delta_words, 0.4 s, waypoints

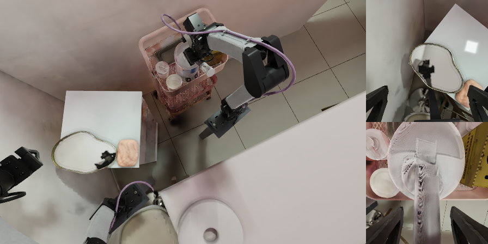R 80 776 451, -9 97 24, 85 -6 52, 54. L -442 547 -22, -27 89 36, 78 -1 62, 89. Camera 969, 3 98 18, 100 -3 0

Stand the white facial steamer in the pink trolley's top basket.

R right 11 up 14 near 18 tipnear 3 tipright 2 open 1 L right 0 open 1
